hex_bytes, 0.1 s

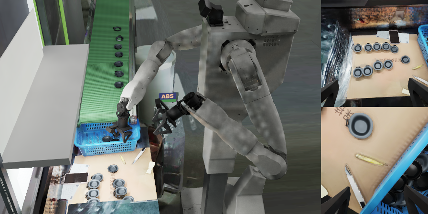R -232 1260 1518, -16 98 -13, -70 -2 71, 70. L -23 944 1223, -79 61 -7, -8 1 100, 89. Base. Head -6 61. Camera 1418, 0 56 83, 100 0 0

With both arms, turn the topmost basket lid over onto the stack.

7AF8157D68308017E9482800800800800800800029800800800800800
